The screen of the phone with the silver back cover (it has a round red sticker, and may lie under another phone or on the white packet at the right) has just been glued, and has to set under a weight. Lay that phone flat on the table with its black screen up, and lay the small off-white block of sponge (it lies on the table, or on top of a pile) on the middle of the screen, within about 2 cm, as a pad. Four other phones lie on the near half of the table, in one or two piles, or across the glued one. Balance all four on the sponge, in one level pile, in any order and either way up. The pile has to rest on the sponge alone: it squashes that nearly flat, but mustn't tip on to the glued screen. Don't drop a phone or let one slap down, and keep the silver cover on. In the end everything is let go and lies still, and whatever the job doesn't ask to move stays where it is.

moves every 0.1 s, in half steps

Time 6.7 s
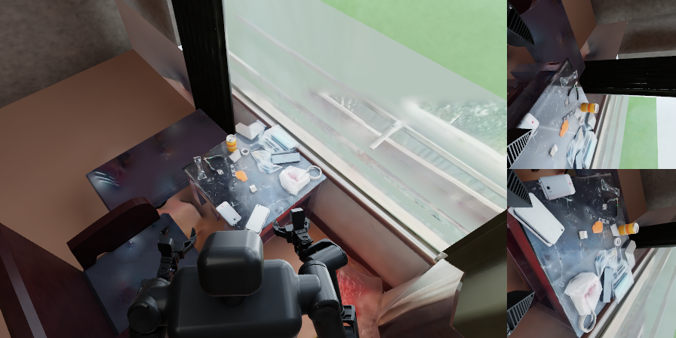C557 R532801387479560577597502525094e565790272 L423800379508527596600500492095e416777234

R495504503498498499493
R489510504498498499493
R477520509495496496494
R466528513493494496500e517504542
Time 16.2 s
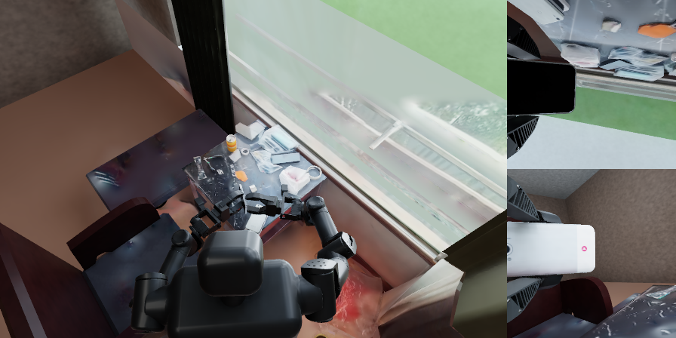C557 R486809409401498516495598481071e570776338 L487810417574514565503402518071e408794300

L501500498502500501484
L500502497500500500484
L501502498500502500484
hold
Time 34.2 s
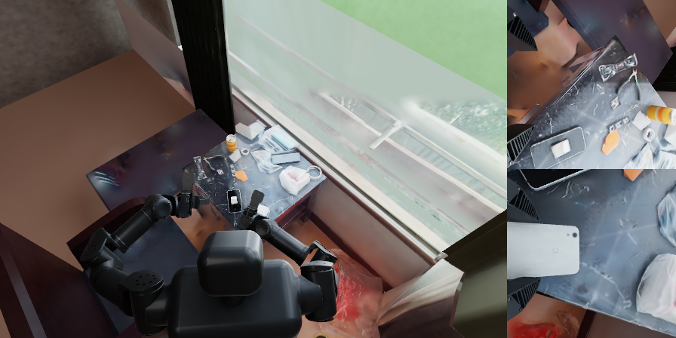C557 R504847410520586546591501459064e557786328 L432818420506582557599500489087e373757325

R501504496498500499486
R502506494497500500494
R502506494
R502508494
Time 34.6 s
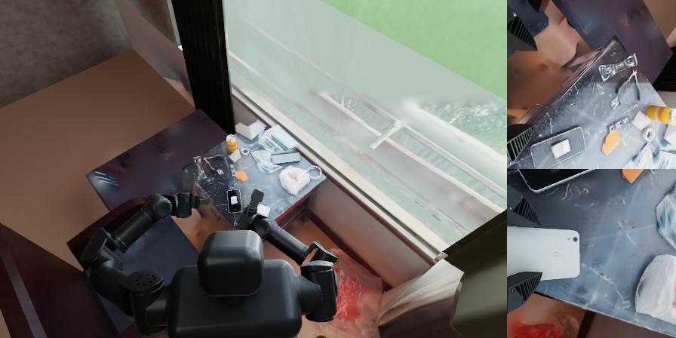C557 R503847410520586546591501459057e557786328 L432818420506582557599500489087e373757325

R502508494
R502508494
R502508494
R502506494498500499531
R502504494498500499531
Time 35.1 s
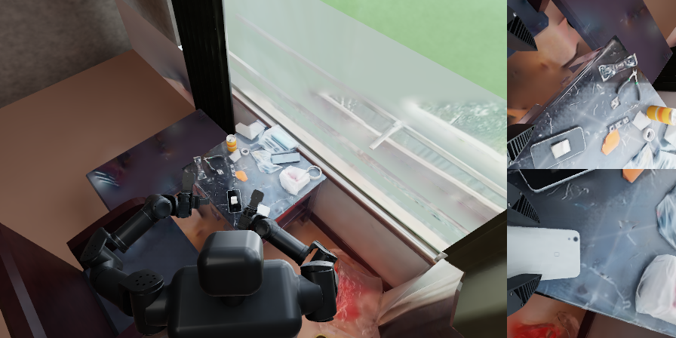C557 R503847410520586546591501459069e557786328 L432818420506582557599500489087e373757325

R505502491498502499525
R505498491498502499510
R503498490
R502498491
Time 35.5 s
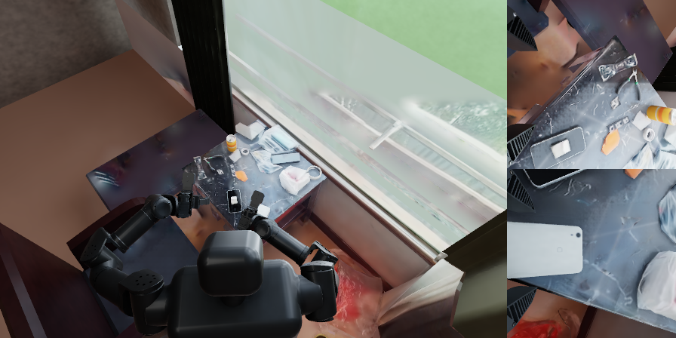C557 R504847408521587545591499459087e558787328 L432818420506582557599500489087e373757325

R502500494
hold
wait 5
R499504504
R500508513
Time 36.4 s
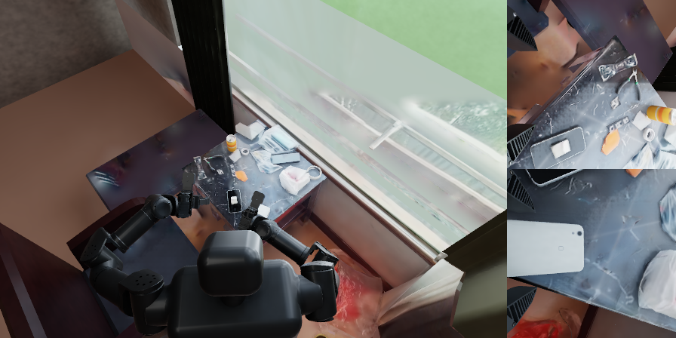C557 R505848408521587545591500458087e558787327 L432818420506582557599500489087e373757325

R501512514
R502510510
R501508506
R499502504
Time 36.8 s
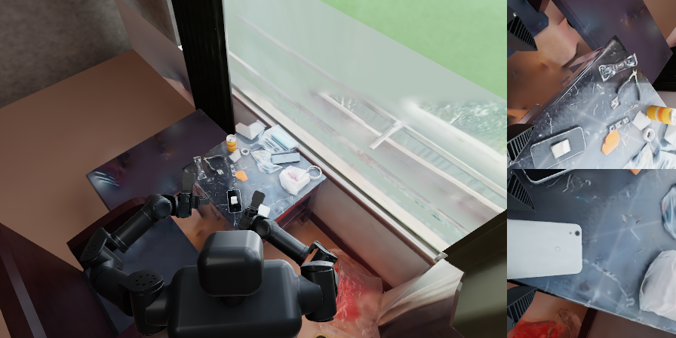C557 R505850410521587545591500458087e557786328 L432818420506582557599500489087e373757325

R499500504500500500467
R500500503500500500467
R500500503500500500472e506494508
R500500503502500501484e506494508
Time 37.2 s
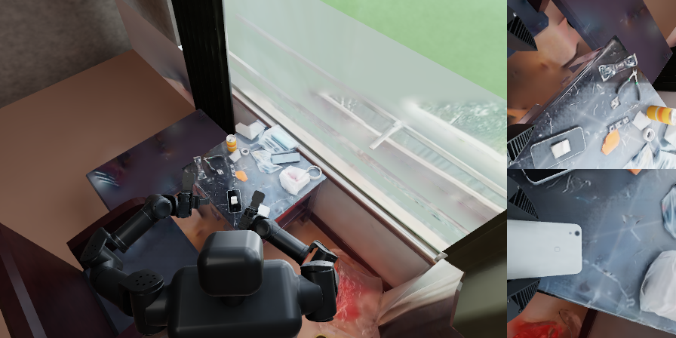C557 R505850410521587545591500458071e557786329 L432818420506582557599500489087e373757325

R500500503500500500484
R502500501500500500484
hold
hold
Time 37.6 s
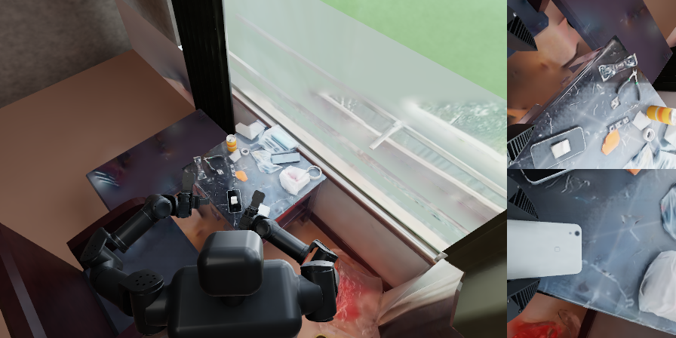C557 R505850410521587545591500458071e558786329 L432818420506582557599500489087e373757325

hold
hold
hold
R496484502
R493468505
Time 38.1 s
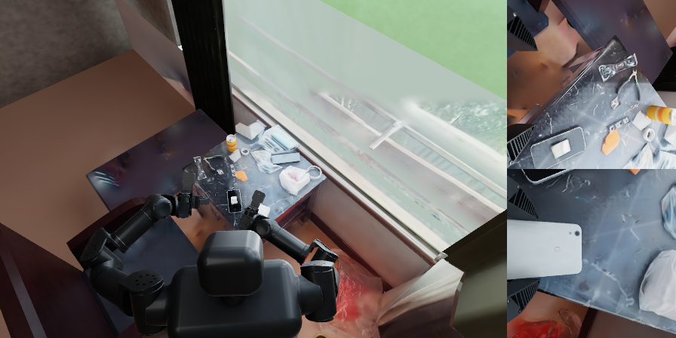C557 R505849410521587544591499458071e558786329 L432818420506582557599500489087e373757325

R484468513502484501490
R479476519502470501490
R474486522501456498490
R463490529501446498490
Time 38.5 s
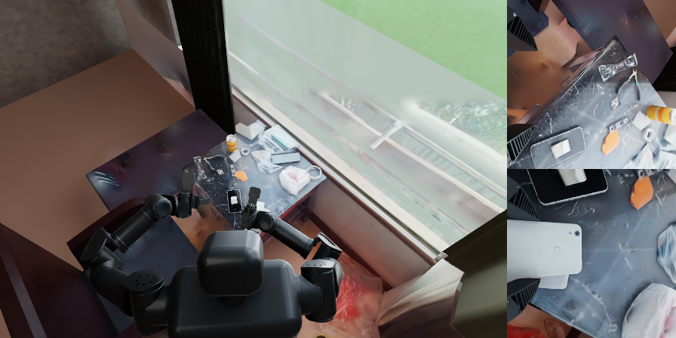C557 R499845413508587548599500483071e562781334 L432818420506582557599500489087e373757325

R463492532501444498490
R468494533501448498490
R474496525501458498490
R481496523501466498490
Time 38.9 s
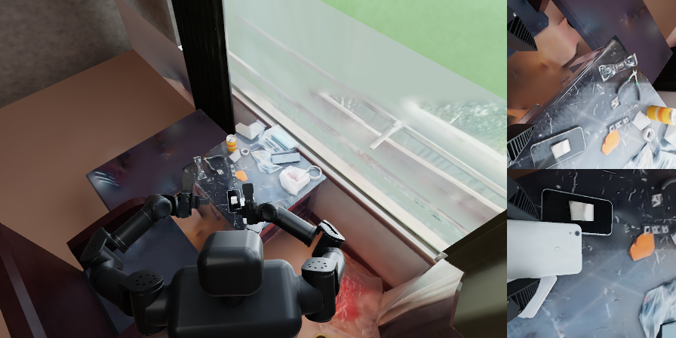C557 R492845417492587549599501515071e564775342 L432818420506582557599500489087e373757325

R490498515501478498490
R497496513501490498490
R498498506500494500490
R498498506
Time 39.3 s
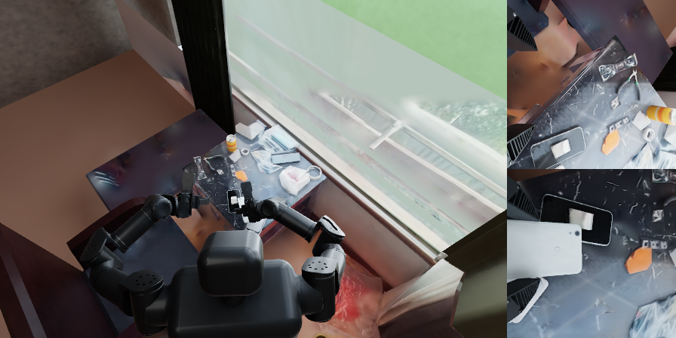C557 R490844419487587547597501526071e564772345 L432818420506582557599500489087e373757325

R499498504
hold
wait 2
R490498510
R483500517
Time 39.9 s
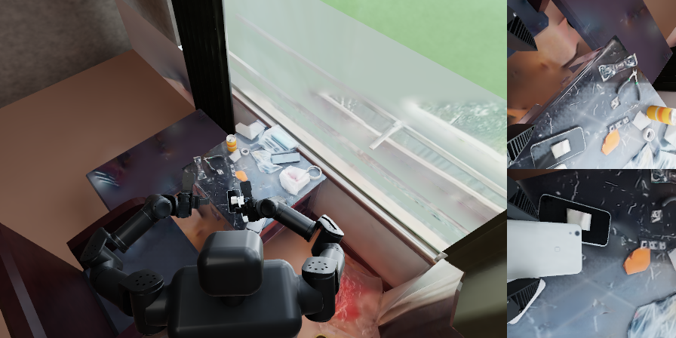C557 R490844420487587547596500526071e563772345 L432818420506582557599500489087e373757325

R470502527
R465506533
R452506543
R448506550501498498490
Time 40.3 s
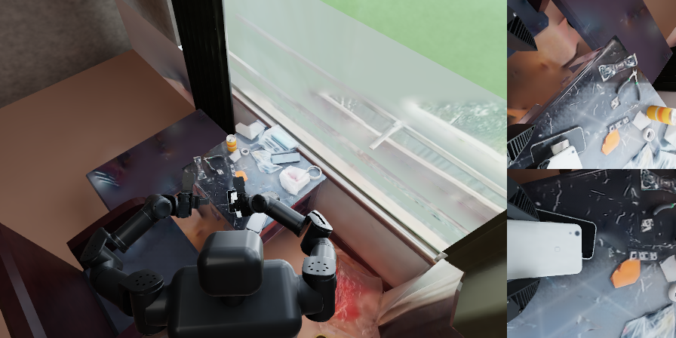C557 R480846428486587547596501527071e552770350 L432818420506582557599500489087e373757325

R452508549
R460510542
R476520529
R485524518
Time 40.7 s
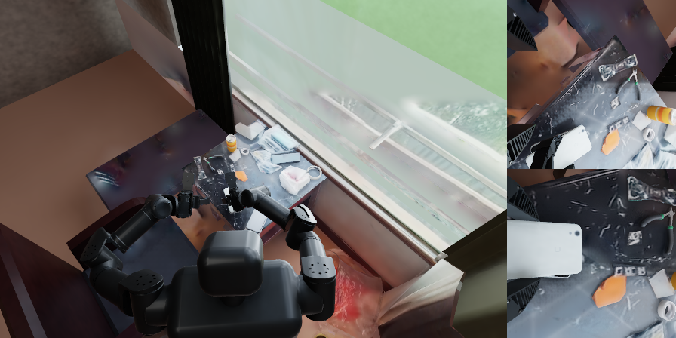C557 R472847435486587548596500528071e539766354 L432818420506582557599500489087e373757325

R499524507
R500516503
R502510501
R500510500
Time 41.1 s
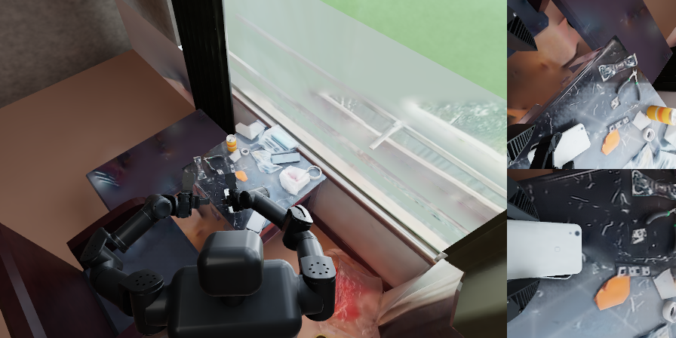C557 R472851436487587548596500528071e536766354 L432818420506582557599500489087e373757325

R500506500
R500504500
hold
hold
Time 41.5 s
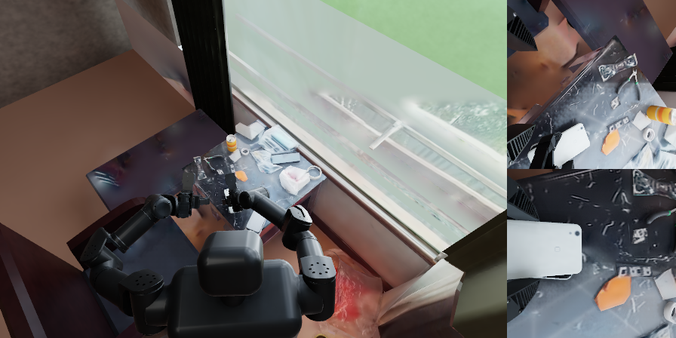C557 R472852436487587548596500527071e536766354 L432818420506582557599500489087e373757325

hold
hold
R500500500500500500517
R501500498500500500517
R501500498500500500515
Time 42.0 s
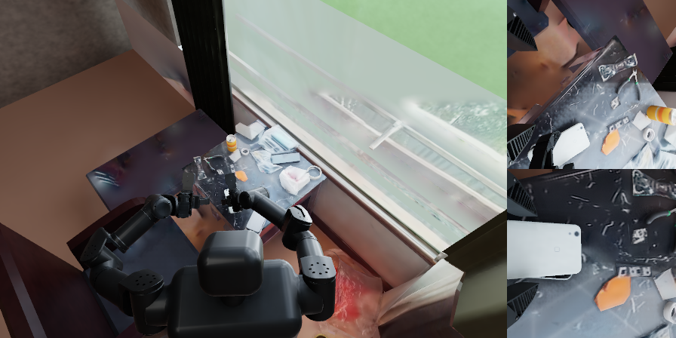C557 R472852436487587548596500528082e536766354 L432818420506582557599500489087e373757325

R501500498500500500507
R504484493
R506468487
R519464471499508502500
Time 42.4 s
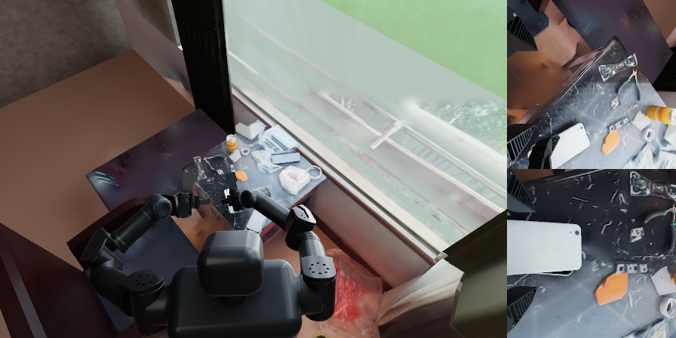C557 R474847434488587548597499526087e540767353 L432818420506582557599500489087e373757325

R533468457499518502500
R555482434499538502500e572548453
R568490418500556503500e566560433
R576500405500558503505
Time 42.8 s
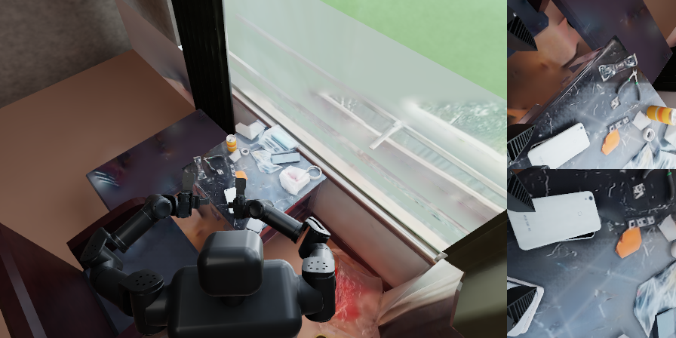C557 R486843424502586550600499499087e552775346 L432818420506582557599500489087e373757325

R576500402499556504505
R563498420499546502500
R548498436499536502500
R529498462500522503500
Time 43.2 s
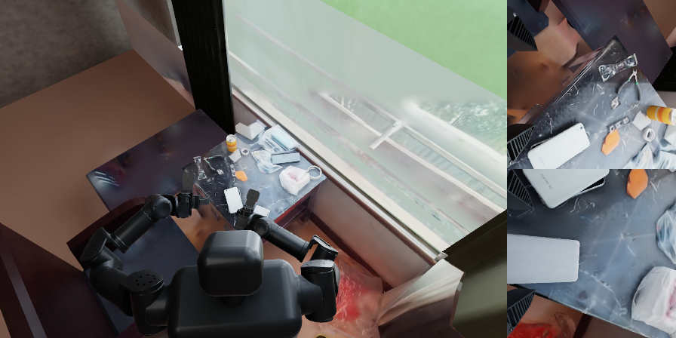C557 R500843407518587547593500464091e559784332 L432818420506582557599500489087e373757325

R518502476499512502500
R510500488
R506498492500504500500
R505498497
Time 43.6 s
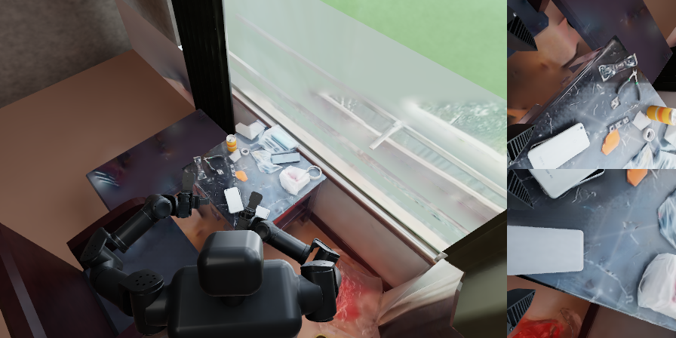C557 R502843405520587545591500459091e560785329 L432818420506582557599500489087e373757325

hold
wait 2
R502510504
R505518509
R509530515
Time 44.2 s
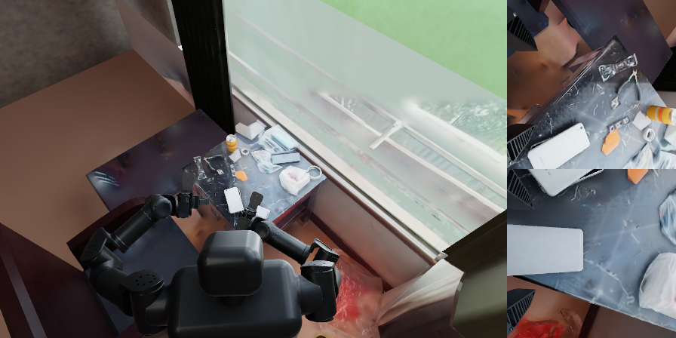C557 R502845406520587545591500459091e559785329 L432818420506582557599500489087e373757325

R510534519
R509530518
R507524514
R502514507
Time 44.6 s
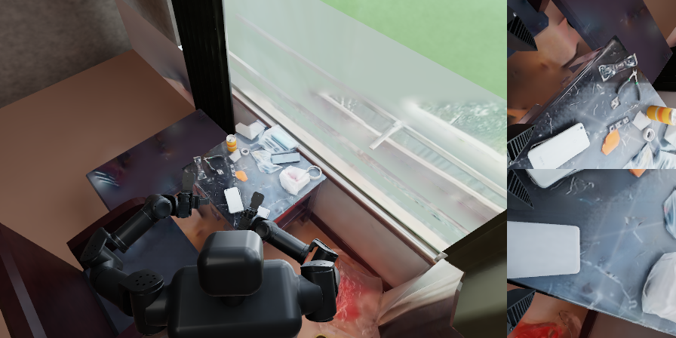C557 R504851409520587545591500459091e558785330 L432818420506582557599500489087e373757325

R502506504
hold
hold
R499502502500500500461
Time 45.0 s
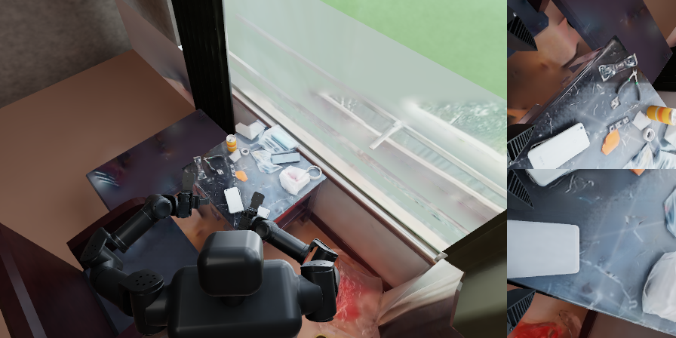C557 R504851409521587545591500459089e558785330 L432818420506582557599500489087e373757325

R499502502500500500461
R500500503500500500466
R500500503500500500482e504494508
R500500500500500500484
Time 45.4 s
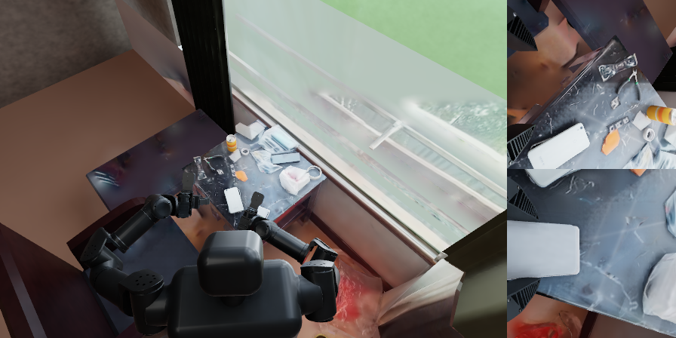C557 R504851409520587545591500459070e558785330 L432818420506582557599500489087e373757325

R502500501500500500484
R502500501500500500484
hold
R499484502
R495468503
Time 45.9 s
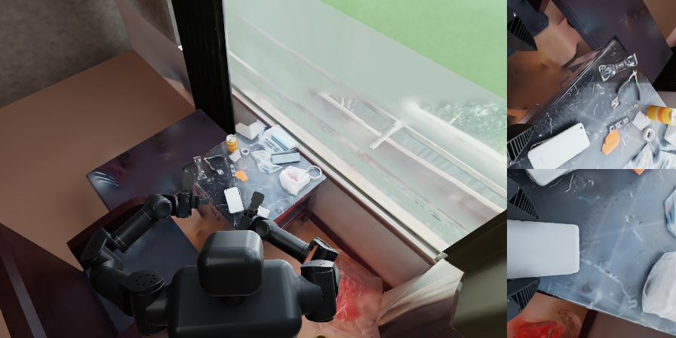C557 R504850409521587545591499459070e559784332 L432818420506582557599500489087e373757325

R478462518502488501490
R465468530502478501490
R452480546502460501490
R441490552500444500490
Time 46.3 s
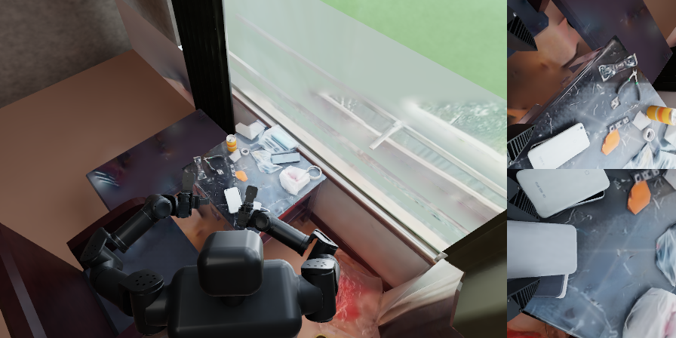C557 R497845414511587548597501475070e558781336 L432818420506582557599500489087e373757325

R440494560501442498490
R439496564503444497490
R448496553503454497490
R460496545501464498490
